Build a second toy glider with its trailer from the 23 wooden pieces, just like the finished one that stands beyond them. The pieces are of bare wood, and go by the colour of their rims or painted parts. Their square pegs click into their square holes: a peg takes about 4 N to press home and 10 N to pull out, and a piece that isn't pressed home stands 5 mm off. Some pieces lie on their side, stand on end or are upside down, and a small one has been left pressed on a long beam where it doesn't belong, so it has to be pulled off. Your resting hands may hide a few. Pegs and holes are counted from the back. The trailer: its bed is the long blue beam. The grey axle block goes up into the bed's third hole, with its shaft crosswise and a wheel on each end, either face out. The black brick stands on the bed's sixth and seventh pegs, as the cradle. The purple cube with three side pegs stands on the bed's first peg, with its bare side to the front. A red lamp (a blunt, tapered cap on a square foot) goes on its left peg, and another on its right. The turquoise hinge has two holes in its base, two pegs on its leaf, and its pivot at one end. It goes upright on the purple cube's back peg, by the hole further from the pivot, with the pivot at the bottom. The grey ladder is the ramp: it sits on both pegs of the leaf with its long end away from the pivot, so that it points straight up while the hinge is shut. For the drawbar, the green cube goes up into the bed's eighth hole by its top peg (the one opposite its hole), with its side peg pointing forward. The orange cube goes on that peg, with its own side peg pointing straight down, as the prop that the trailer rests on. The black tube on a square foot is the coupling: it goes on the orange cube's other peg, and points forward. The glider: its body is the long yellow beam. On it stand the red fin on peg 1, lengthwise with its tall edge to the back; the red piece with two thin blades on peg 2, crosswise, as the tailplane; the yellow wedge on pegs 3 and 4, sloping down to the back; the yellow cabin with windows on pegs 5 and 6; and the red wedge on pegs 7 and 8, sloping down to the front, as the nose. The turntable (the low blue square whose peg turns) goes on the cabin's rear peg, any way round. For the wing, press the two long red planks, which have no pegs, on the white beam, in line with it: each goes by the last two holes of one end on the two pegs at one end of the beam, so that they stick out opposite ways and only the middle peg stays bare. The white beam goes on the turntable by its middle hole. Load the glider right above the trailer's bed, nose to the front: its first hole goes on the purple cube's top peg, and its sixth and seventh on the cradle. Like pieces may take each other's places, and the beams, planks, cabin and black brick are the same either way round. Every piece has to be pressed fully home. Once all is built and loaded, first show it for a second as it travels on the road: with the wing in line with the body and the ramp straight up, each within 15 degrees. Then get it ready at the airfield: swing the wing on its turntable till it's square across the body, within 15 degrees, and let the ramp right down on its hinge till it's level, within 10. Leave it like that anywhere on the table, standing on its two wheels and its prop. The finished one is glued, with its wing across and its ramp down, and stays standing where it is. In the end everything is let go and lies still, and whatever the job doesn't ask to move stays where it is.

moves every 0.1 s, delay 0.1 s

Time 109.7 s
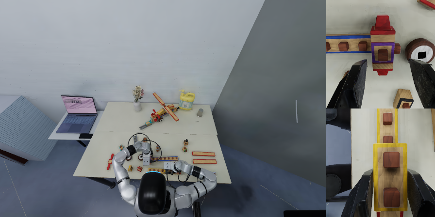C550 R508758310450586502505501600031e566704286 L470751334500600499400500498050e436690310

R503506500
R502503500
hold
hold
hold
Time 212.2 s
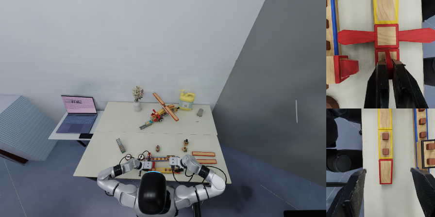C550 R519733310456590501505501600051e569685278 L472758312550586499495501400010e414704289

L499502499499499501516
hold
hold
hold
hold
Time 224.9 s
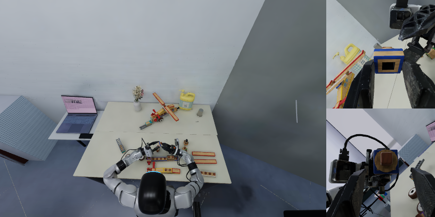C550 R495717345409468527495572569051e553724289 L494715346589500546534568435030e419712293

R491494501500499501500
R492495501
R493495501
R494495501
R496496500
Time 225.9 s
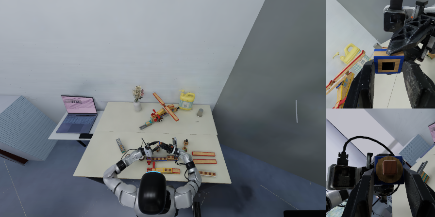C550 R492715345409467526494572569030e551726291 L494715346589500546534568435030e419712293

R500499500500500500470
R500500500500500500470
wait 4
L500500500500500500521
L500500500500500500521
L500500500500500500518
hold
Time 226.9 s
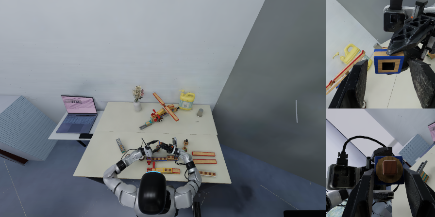C550 R492716345409467526494572569030e551725291 L494715346589500546534568435050e418712293

hold
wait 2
L494500496
L487500493
L481500488
L481499485
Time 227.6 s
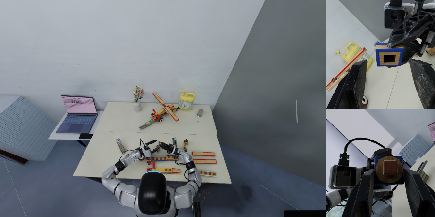C550 R492716345409467526494572569030e552725291 L488716344588501547534568435050e416711290

R502505494504498494490 L488499489
R504511487508496488490 L497498493
R505516482510494483490 L501499497
R504518480511493482490 L501501498
R505518480511493482490
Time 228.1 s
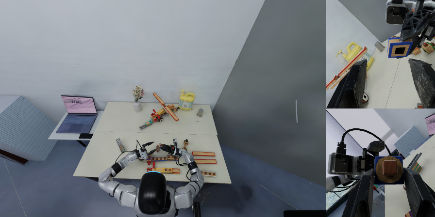C550 R494719341404481519502565576030e555723289 L486715342589499546534569436050e414709287

R505518480511493482490 L500502499
R505517481511494483490
R505517481511494483490
R505518482511494483490
R506518482511493483490
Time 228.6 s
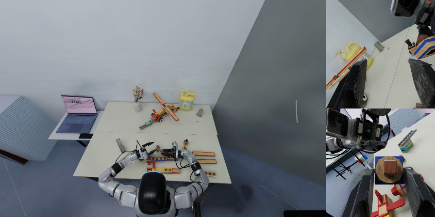C550 R497727332401508508511549586030e561718286 L486715342589500546534568435050e414709287

R506518482511493483490
R507518482512494482490
R507517482512494482490
R507517482512494482490
R506517483511494483490
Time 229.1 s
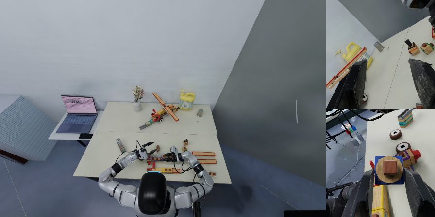C550 R499734325405532502513533594030e564713284 L486715342589500546534568435050e414709287

R507518483511494483490
R507518483511494483490
R508519483511494482490
R508519483511495482490
R508519483511495482490
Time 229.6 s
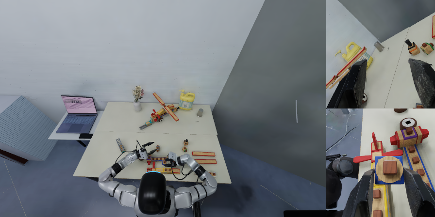C550 R502740317417555500509515598030e567709281 L486715342589500546534568435050e414709287

R506513488507497488490
R505512490506497489490
R506512492506498490490
R507512491506497489490
R505509494505498492490
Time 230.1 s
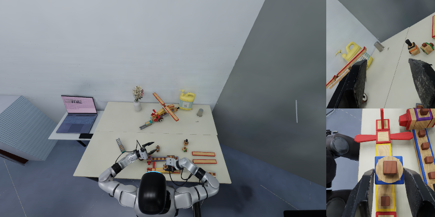C550 R503745311428569501504503600030e569706279 L486715342589500546534568435050e414709287

R504509497502500495490
R503510500
R503511501
R502511501
R501510501
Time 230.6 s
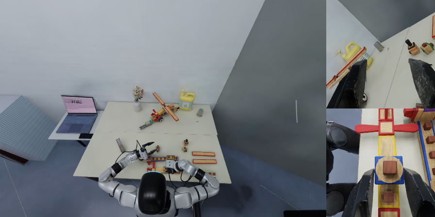C550 R504748311430572502504501600030e569706279 L486715342589500546534568435050e414709287

R501507501
R501505501
R502503501
R501503500
R501503500
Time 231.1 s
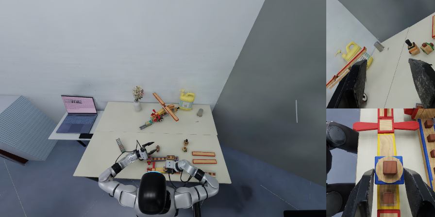C550 R504749311430572502504501600030e569707279 L486715342589500546534568435050e414709287

R502503500
R501502500
hold
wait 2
R501503501
R501506501501499499490
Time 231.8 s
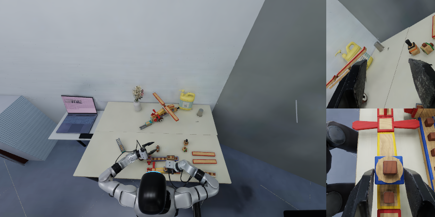C550 R504750311431572502505501600030e569707279 L486715342589500546534568435050e414709287

R500506501
R499504500
R500503499
hold
hold
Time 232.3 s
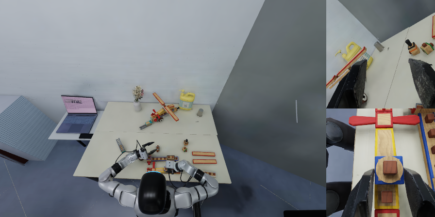C550 R505752311431573503504500600031e568708279 L486715342589500546534568435050e414709287

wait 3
R499500498
R499501498
hold
R500502499
R500502500
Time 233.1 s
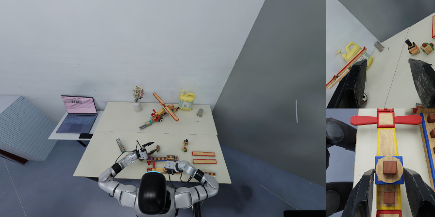C550 R504752311431572502504500600031e568708279 L486715342589500546534568435050e414709287

R500503500
R500504500
R500504500
R500504500
R501504500499501500490
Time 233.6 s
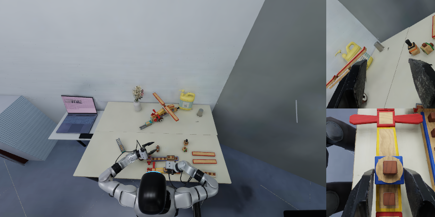C550 R504754311431572502504500600031e568709279 L486715342589500546534568435050e414709287

R502505499
R503506499498501499490
R503508499
R504509498498502497490
R505510498498502497490
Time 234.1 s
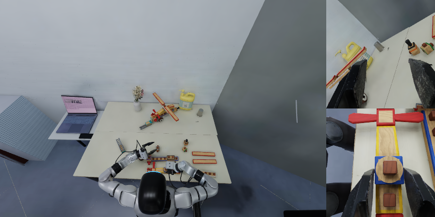C550 R504755311431572502504501600031e568710278 L486715342589500546534568435050e414709287

R505509498498502497490
R506511497497502497490
R500500500500500500490
R500500500
hold
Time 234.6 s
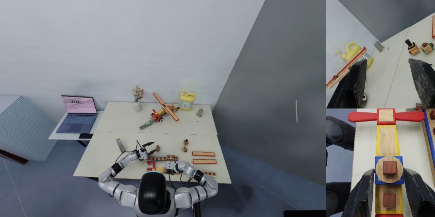C550 R504755311430572502504501600031e568710278 L486715342589500546534568435050e414709287

R501502500
R501502500499501499521
R501502500499501499521
R501502500499501499518
hold
hold
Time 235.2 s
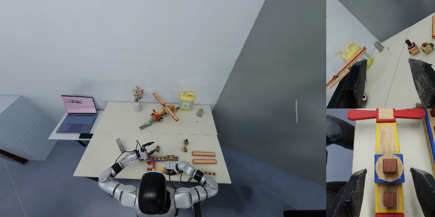C550 R505756311431572502504501600050e568709278 L486715342589500546534568435050e414709287

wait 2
R503493500 L498506498501503508500
R506486500 L497511495503506515500
R509477500 L495516494504508521500
R509473500 L494518494505509522500
R505481500 L494518494505509522500
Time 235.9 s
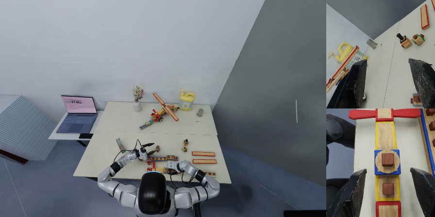C550 R508751311433574503505501600050e569706277 L485719340591515538514575436050e414706288

R500489500 L493518494505508522500
R497495500 L493518494505508523500
R499496500 L492519495504508523500
R499497501 L492519495504508523488
R499497501 L491519496504508523488
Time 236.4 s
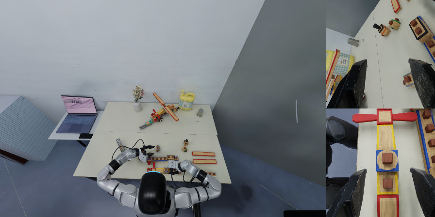C550 R509749311432573503505501600050e570703276 L483727337586543526477579444043e414702289

R499498501 L491519495505508522492
R499498501 L491518495505508522500
L491518495505508522500
L492517495505508523500
L492518495505508523500
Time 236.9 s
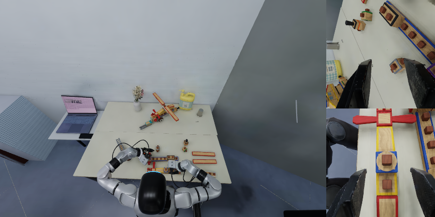C550 R508748311431573503505501600050e570703276 L480733335573565521449573454038e415700292

L492518495504508522500
L492518495504508522500
L492518496505508522500
L492517496505508522500e506505508
L491517496505508522500e506506509
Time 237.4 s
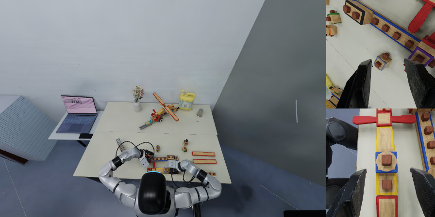C550 R508748311431573503505501600050e570703276 L477742331550585517421553469038e417700295

L492514497506508522500
L491514498507508522500
L492515497506508522500
L491516497505508522500
L491514497505508521500
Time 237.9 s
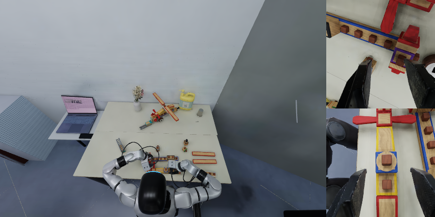C550 R508748311431573503505501600050e570703276 L475747329527594519406530484038e421701299

L491513498505506518500
L493510499505505515500
L495506500503503510500
L496505501503503509500
L496505500503503510500
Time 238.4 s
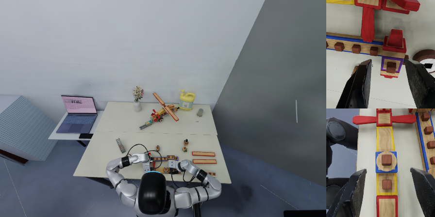C550 R508748311431573503505501600050e570703276 L472752327510597522401512492038e424702302

L496506500504504511500
L496507500504504511500e508493508
L496504501503503508500e505492506
L497503501502501504500
L499503500
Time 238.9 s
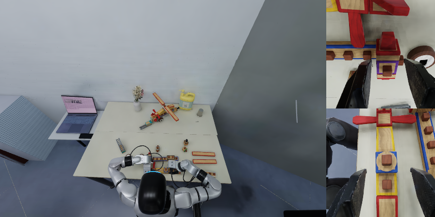C550 R508748311431573503505501600050e570703276 L471754327499597525400500498038e427701305

hold
hold
hold
hold
hold
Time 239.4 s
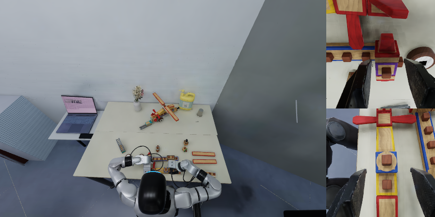C550 R508748311431573503505501600050e570703276 L471754327499597526400500497038e427702305

hold
hold
L500506502
L500512503
L499515503
L498510503
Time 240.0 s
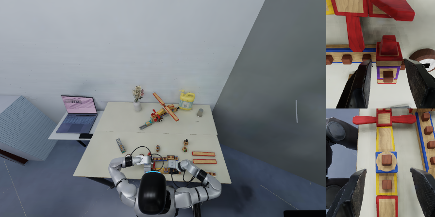C550 R508748311431573503505501600050e570703276 L472757328500597526400500498038e427703305

L498507502
L499507502e501497502
L499509502e502497502
L498509502
L498507501
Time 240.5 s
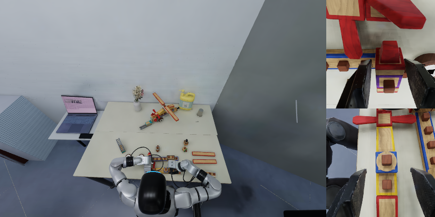C550 R508748311431573503505501600050e570703276 L471761328499596526400500498038e428703305

L499505502
L499506501
L499504501
L499502501
L500501501500500500462
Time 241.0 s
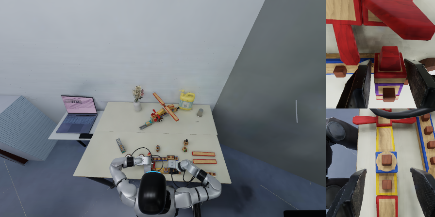C550 R508748311431573503505501600050e570703276 L471762329499596526400500498038e428704305

L499501500500500500462
L499500500500500500470
L499500500500500500470
L499500500500500500470
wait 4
L500494500
L500488500
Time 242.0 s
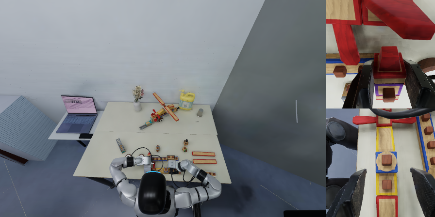C550 R508748311431573503505501600050e570703276 L471762329500596526400500498031e428703305

L501478500
L503470500
L506472511
L509478522500502499490
L510483530
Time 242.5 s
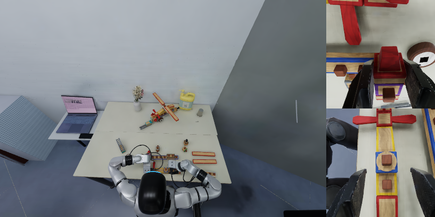C550 R508748311431573503505501600050e570703276 L472753332498596527400499499031e429699306

L510483533
L511483533500501498490
L511483531
L508487522
L507488518500501498490
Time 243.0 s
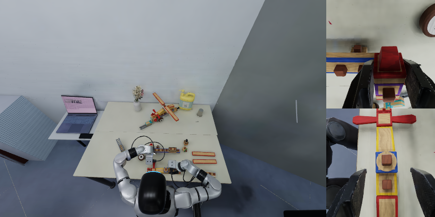C550 R508748311431573503505501600050e570703276 L475748345498596527400498501031e437695311

L507488517
L509488517
L507489515
L506491511
L505496507
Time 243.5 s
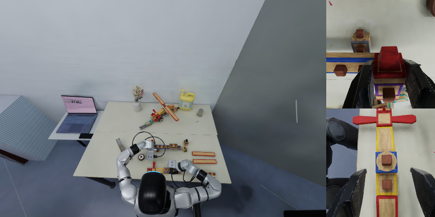C550 R508748311431573503505501600050e570703276 L477746350499596527400498502031e441694313

L504500503
L504502502
L503504502
L503504503
L504501503
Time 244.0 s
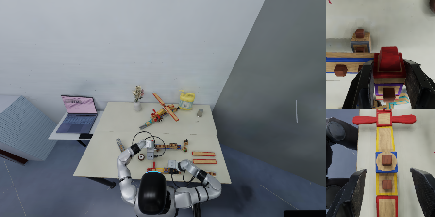C550 R508748311431573503505501600050e570703276 L477748350500597526400499502031e442695313

L504498503
L503496503
L504496502
L504496502
L504496502
L503496502
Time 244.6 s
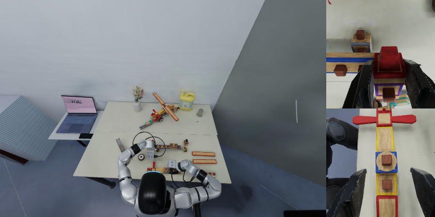C550 R508748311431573503505501600050e570703276 L477748350500596526400499502031e442695313

L502497502
L501498502
L501499501
hold
hold
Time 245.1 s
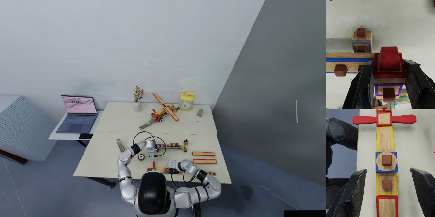C550 R508748311431573503505501600050e570703276 L478748351500596527400500502031e442695313

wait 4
L494502500500501499490
L489503500
L485504500
L486505499
L489505499500500499490
L490505499
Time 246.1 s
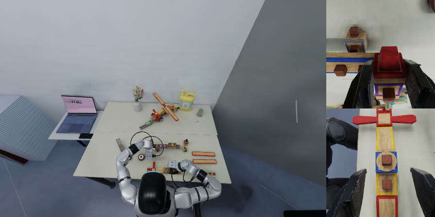C550 R508748311431573503505501600050e570703276 L474749352502596527400502503031e439695312

L492504499
L495505499
L497507499
L497507498
L497506498
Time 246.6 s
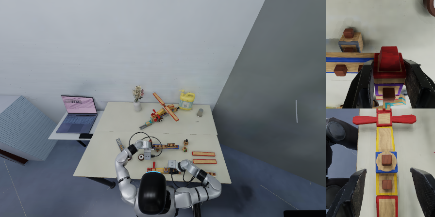C550 R508748311431573503505501600050e570703276 L472750352503596528400502503031e438695311

L498505498
L497503499
L497503499
L497503499
L497503499
L497502499
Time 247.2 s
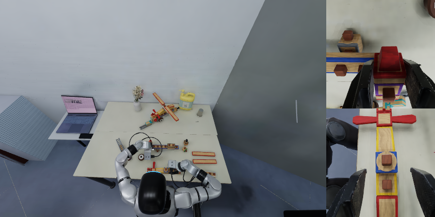C550 R508748311431573503505501600050e570703276 L472751351503596528400502503031e437696311

L498501499
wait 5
L499501500
hold
hold
L500501501
L500502501
L500503500
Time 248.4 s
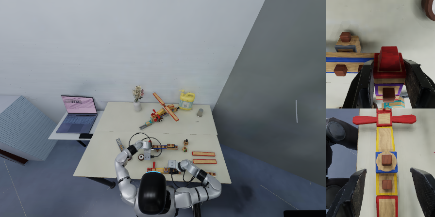C550 R508748311431573503505501600050e570703276 L471752351503596527400502503031e437696311

L501503500
L501503500
L501503500
L502504500
L501506499
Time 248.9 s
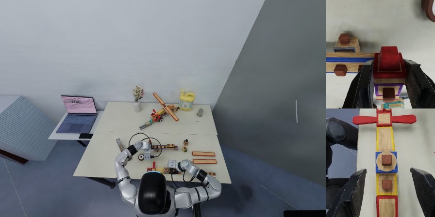C550 R508748311431573503505501600050e570703276 L471753351503596527400502503031e437697311

L500507498499501501490
L500507497
L499508496
L499510495497501501490
L497511494497501502490
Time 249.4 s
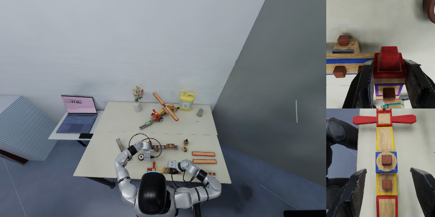C550 R508748311431573503505501600050e570703276 L471754351503596528400502502031e437697311

L498510494497501502490
L498511494497501502490
L497513493497501503490
L500500500500500500490
L500500500
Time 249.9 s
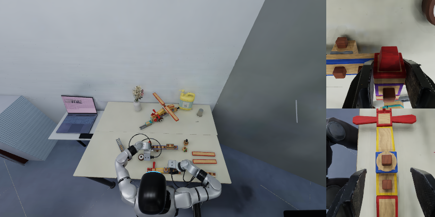C550 R508748311431573503505501600050e570703276 L471755351502596527400502502031e437698311

hold
L499502499
L499502499
R510502511501506502500 L499502499
R519504521502512504500 L499502499
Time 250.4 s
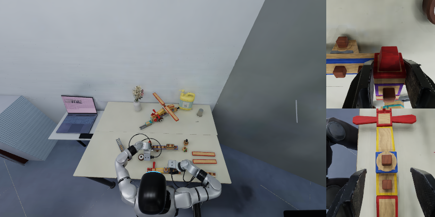C550 R509748311431572503506501600050e570703276 L471755351503596527400502503031e437698311

R527505530503517505500
R527503533504518506500
R527503534504519506500
R528503534504519506500
R528503533504519506500
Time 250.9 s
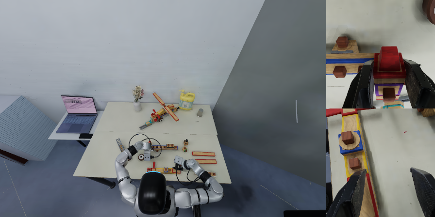C550 R521751323430567524531499595050e571704272 L471755351503596527400502502031e437698311

R528503533504519506500
R529503533504519506500
R530504533504519506500
R531504532503519506500
R531504532503519506500
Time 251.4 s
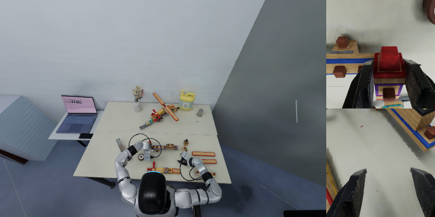C550 R533754336434559546556498583050e570709271 L471755351503596527400502502031e437698311

R521502521502513504500
R519500520503512503500
R519500519503511503500
R519500521503512503500
R514499514502508502500
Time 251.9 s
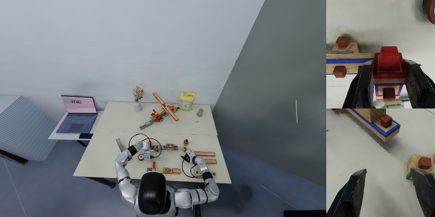C550 R542756344441555559570499571050e568713273 L471755351503596527400502502031e437698311

R512498512502507502500
R510499511502506502500
R510498512502506502500
R509498510502505502500
R509498509502505501500
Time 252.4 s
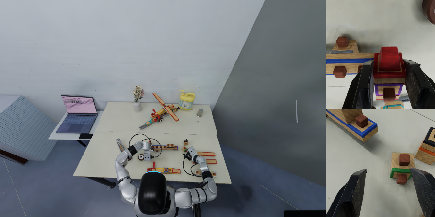C550 R546757348445553565576500565050e567715275 L471755351503596527400502502031e437698311

R508498508502505501500
R508497509502505501500
R507497509502504502500
R505497506501503501500
R503497503
